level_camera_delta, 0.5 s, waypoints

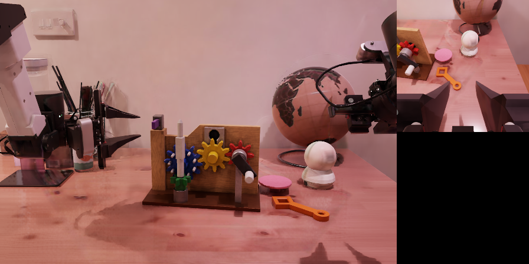R 277 136 579, 0 57 82, 100 0 0, 37. L -140 174 774, 93 0 37, 0 -100 -1, 40. Camera 350, 0 23 97, 100 0 0

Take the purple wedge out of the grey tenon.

R499499499500500500501 L512500504499500500501
